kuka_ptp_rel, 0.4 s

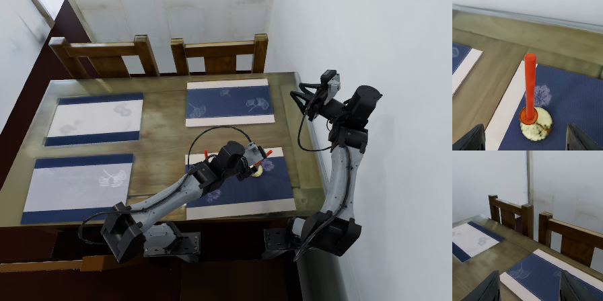R joints -22 73 78 -11 -67 -5, 356 -211 448, 71 70 -4, 70 -71 -2, 42. L joints -52 73 56 -17 1 16, 241 -81 235, 50 -66 -56, -86 -46 -23, 55. Camera -144 28 1004, 48 -2 -88, -4 -100 0

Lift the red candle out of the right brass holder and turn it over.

R: PTP_REL {A1 -0.07, A2 0.00, A3 -0.01, A4 0.02, A5 -0.06, A6 -0.02}
R: GRIP(41.1)
L: PTP_REL {A1 0.04, A2 0.22, A3 0.27, A4 -0.31, A5 0.14, A6 0.29}
L: GRIP(54.3)
